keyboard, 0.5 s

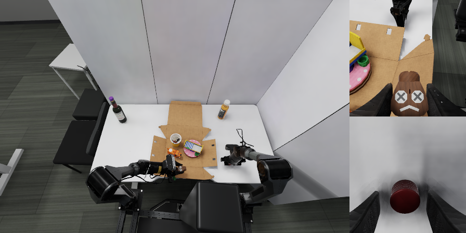R 340 1004 291, 0 100 -1, 100 0 -4, 49. L 22 887 228, 84 53 9, 12 -2 -99, 35. Camera 1022, -1 84 55, 100 1 0

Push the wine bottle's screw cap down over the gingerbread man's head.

R> x10 L> x35
